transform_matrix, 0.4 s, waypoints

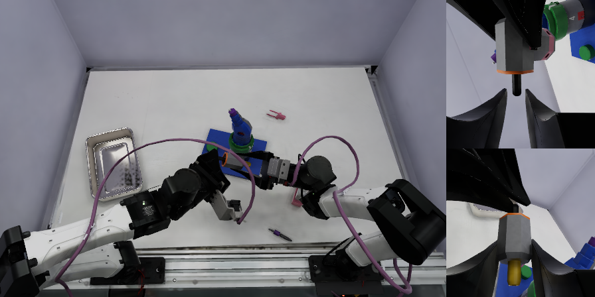R 232 0 217, 16 97 18, 84 -23 50, 38. L 236 62 236, 70 -62 -35, -18 32 -93, 24. Camera -155 47 969, 50 -1 -87, -1 -100 1
right matrix: -0.523 0.837 0.165 0.232 -0.068 -0.233 0.970 0.000 0.850 0.496 0.178 0.217; gripper: 0.038
left matrix: -0.688 -0.180 0.703 0.236 -0.717 0.317 -0.620 0.062 -0.111 -0.931 -0.347 0.236; gripper: 0.024

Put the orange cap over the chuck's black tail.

right matrix: -0.516 0.838 0.176 0.234 -0.060 -0.240 0.969 0.000 0.854 0.490 0.175 0.216; gripper: 0.000
left matrix: -0.693 -0.177 0.699 0.238 -0.711 0.334 -0.619 0.097 -0.123 -0.926 -0.357 0.245
